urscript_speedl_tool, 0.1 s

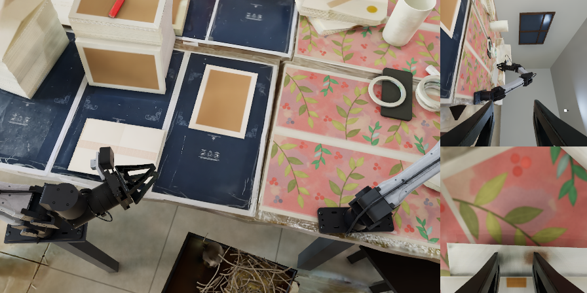R 792 985 543, 13 97 19, 83 0 -56, 37. L -144 793 311, 85 1 53, 1 -100 0, 44. Camera 1026, 1 90 43, 100 -1 0

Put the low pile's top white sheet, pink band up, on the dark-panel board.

speedl(in_tool([-0.036, -0.004, -0.016, 0.00, 0.00, 0.00]), a=5) # right
rq_move(162) # right
speedl(in_tool([0.000, 0.000, 0.000, 0.00, 0.00, 0.00]), a=5) # left
rq_move(140) # left
